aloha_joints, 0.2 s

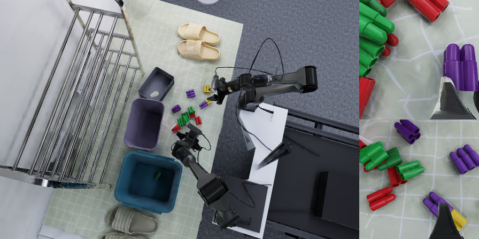R joints 11 42 -18 0 29 8, 200 -261 104, 61 11 -79, 8 -99 -8, 45. L joints -39 112 -69 -40 49 95, 231 -33 31, -20 -46 -87, -93 35 3, 28. Camera 239 219 1309, 6 -25 -97, -97 -26 0
[-0.682, 1.952, -1.213, -0.700, 0.850, 1.664, 0.27, 0.190, 0.738, -0.312, 0.009, 0.510, 0.136, 0.45]

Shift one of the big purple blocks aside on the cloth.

[-0.683, 1.954, -1.207, -0.704, 0.850, 1.667, 0.00, 0.190, 0.738, -0.312, 0.009, 0.510, 0.136, 0.45]
